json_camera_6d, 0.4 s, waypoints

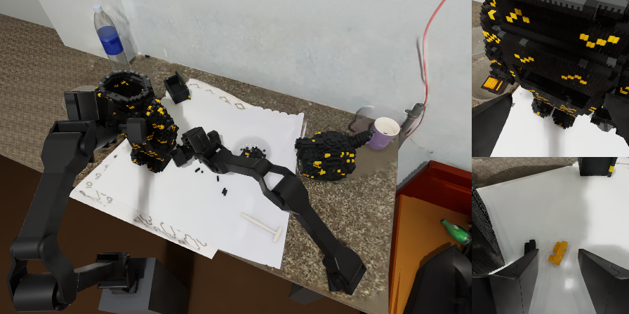R -176 -51 1017, -51 -30 81, 82 -46 34, 36. L -325 -86 743, -2 -28 96, 100 0 3, 86. Camera 861, 1 -56 -83
{"right": {"position": [-0.176, -0.051, 1.017], "rotation": [-0.271, -0.833, -0.482, 0.819, -0.463, 0.340], "gripper": 0.036}, "left": {"position": [-0.325, -0.086, 0.743], "rotation": [0.007, -0.959, -0.282, 1.000, 0.000, 0.025], "gripper": 0.086}}

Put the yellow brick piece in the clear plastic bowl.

{"right": {"position": [-0.181, -0.050, 1.036], "rotation": [-0.271, -0.833, -0.482, 0.819, -0.463, 0.340], "gripper": 0.034}, "left": {"position": [-0.325, -0.086, 0.743], "rotation": [0.006, -0.959, -0.284, 1.000, -0.001, 0.025], "gripper": 0.086}}
